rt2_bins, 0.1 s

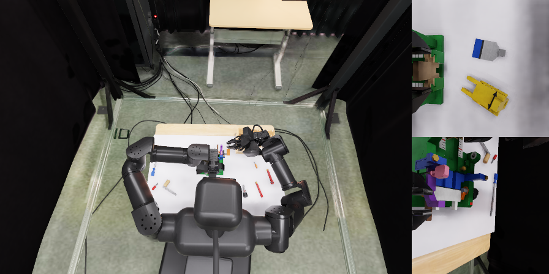R 480 -88 151, 1 87 -49, 100 1 3, 16. L 329 9 119, 3 0 -100, 0 100 0, 42. Camera -88 36 1337, 46 1 -89, 3 -100 1

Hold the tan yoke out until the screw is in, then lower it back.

0 128 128 128 128 128 128 216 128 128 128 128 128 128 163
